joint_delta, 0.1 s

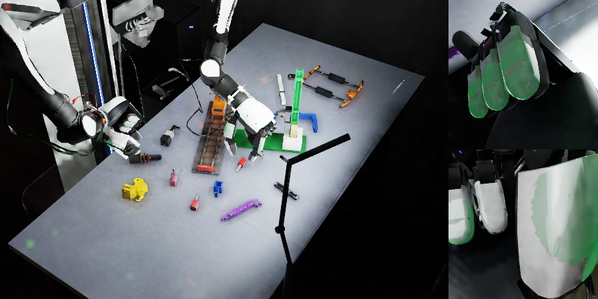R joints -60 -41 46 -82 60 -85, 234 -157 74, 18 14 -97, 54 -84 -2, 34, tips 34 101 73, 35 43 78, 22 75 8, 38 73 -4, 53 71 -16. L joints 28 -88 68 96 57 -68, 475 -4 38, 10 -70 -71, 99 14 0, 36, tips 27 -103 79, 26 -41 82, 19 -74 16, 36 -73 4, 52 -73 -7. Camera 999 -866 1044, -40 59 -70, 83 56 0

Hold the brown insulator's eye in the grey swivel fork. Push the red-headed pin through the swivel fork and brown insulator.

R467471520506503457505t500499500i500500500 L500500500500500500497t500500500i500500500
